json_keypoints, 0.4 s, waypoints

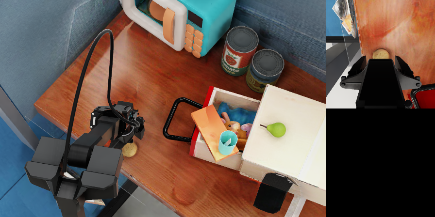R 225 124 34, 0 0 -100, 100 0 0, 53. Camera 28 -131 915, 32 26 -91, 63 -77 0
{"arm": {"points": [224.1, 123.2, 153.9, 188.3, 123.5, 33.8, 260.9, 123.7, 34.1]}}

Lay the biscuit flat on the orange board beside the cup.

{"arm": {"points": [224.0, 122.9, 130.7, 187.8, 123.2, 10.7, 260.5, 123.0, 10.7]}}
